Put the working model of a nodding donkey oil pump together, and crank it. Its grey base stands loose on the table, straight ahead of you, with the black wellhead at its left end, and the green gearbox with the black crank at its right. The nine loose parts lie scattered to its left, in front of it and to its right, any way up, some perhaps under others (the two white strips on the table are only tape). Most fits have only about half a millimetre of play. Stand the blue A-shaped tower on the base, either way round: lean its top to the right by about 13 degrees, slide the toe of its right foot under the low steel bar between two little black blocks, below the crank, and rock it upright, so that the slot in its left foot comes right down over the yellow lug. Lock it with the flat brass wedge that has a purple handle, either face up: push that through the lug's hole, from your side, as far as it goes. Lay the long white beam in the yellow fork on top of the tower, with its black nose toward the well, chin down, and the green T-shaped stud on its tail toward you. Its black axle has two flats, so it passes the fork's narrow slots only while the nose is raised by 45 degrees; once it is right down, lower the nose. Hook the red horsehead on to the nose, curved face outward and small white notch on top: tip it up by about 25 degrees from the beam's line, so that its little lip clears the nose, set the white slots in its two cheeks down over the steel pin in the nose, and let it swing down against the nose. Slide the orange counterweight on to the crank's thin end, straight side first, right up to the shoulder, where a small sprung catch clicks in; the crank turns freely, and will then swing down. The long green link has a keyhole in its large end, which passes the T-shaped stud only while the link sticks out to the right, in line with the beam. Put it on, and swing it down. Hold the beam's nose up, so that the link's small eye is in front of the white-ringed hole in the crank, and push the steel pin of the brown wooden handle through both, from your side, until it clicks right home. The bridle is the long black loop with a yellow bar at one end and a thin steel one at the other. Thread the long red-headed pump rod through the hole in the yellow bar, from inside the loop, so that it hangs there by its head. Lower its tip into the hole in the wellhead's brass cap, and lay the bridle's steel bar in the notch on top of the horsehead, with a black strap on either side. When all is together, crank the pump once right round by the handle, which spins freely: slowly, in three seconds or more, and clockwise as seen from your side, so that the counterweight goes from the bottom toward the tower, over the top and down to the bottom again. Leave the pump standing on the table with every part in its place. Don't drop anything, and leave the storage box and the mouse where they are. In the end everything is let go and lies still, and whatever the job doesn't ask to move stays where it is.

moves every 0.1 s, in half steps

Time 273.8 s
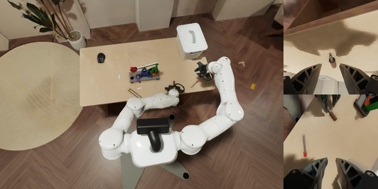C571 R609777393472592528438461568024e624714297 L573814383522570568403510521035e490740311

L501532528
L501524520
L501518516
L500510508
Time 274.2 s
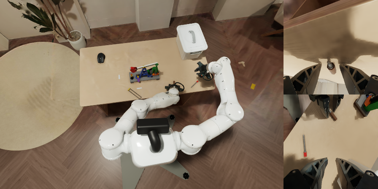C571 R609777393472592528438461568024e624713297 L574818387521570568403510520035e497740308

L498504502
L498502500500500500465
L498502500500500500465
L498502500500500500479
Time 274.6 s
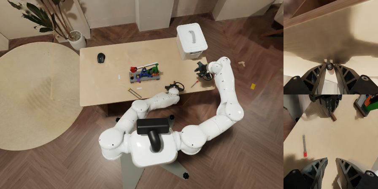C571 R609777393472592528438461568024e624714297 L574818387521570568403509520014e497740308

L498502500500500500486
L498502500500500500486
L498502500500500500486
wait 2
L498490500
L500478500
L504466502
